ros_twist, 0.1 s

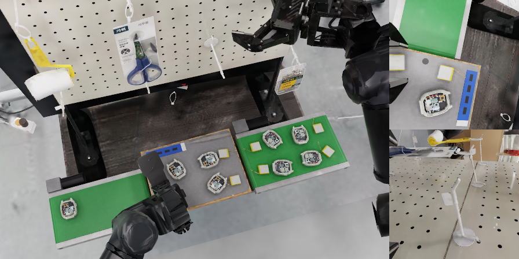R 645 -140 594, 54 83 -14, 84 -52 13, 107. L 459 65 154, 41 9 -91, 23 -97 1, 40. Camera 161 56 1198, 40 -10 -91, -25 -97 0

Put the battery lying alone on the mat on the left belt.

right_twist: {linear: {x: 0.000, y: 0.000, z: 0.000}, angular: {x: 0.00, y: 0.00, z: 0.00}}
right_gripper: {position: 0.107}
left_twist: {linear: {x: 0.000, y: 0.000, z: 0.000}, angular: {x: 0.00, y: 0.00, z: 0.00}}
left_gripper: {position: 0.039}
